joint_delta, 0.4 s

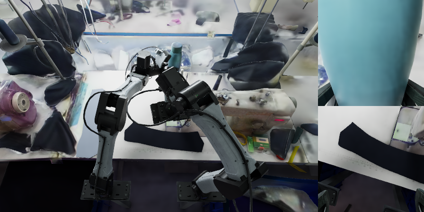R joints 38 81 106 -93 0 23, 210 -46 312, 30 24 -92, 28 -95 -15, 88. L joints -17 132 103 12 43 8, 567 -85 192, 48 -85 -21, -87 -50 6, 62. Camera -129 -22 915, 53 0 -85, 2 -100 0

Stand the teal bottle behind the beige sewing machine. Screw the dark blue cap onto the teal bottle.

R500500500500500500501 L452582627508483483460
